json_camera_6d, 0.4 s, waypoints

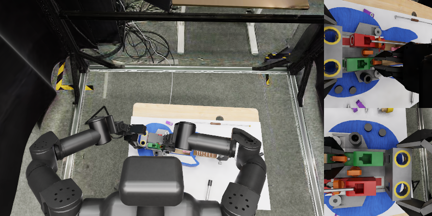R 12 213 1262, -27 31 91, 14 -92 36, 17. L -99 168 1263, 59 36 72, -14 93 -35, 88. Camera 1364, 2 -36 -93
{"right": {"position": [0.012, 0.213, 1.262], "rotation": [-0.952, -0.227, -0.205, 0.143, -0.923, 0.356], "gripper": 0.017}, "left": {"position": [-0.099, 0.168, 1.263], "rotation": [0.796, -0.107, -0.595, -0.139, 0.925, -0.353], "gripper": 0.088}}

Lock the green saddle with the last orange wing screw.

{"right": {"position": [0.013, 0.213, 1.262], "rotation": [-0.952, -0.226, -0.207, 0.143, -0.924, 0.354], "gripper": 0.012}, "left": {"position": [-0.099, 0.168, 1.263], "rotation": [0.796, -0.108, -0.595, -0.139, 0.925, -0.354], "gripper": 0.047}}
